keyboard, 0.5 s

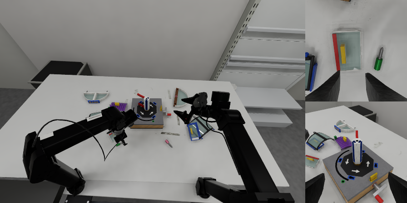R 152 486 381, -76 38 52, 57 1 82, 87. L -177 648 305, -21 95 23, 54 31 -78, 33. Camera 739, 3 77 64, 100 -3 0

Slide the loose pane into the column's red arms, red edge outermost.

L> a9 f10 w8 i1 q1 l1
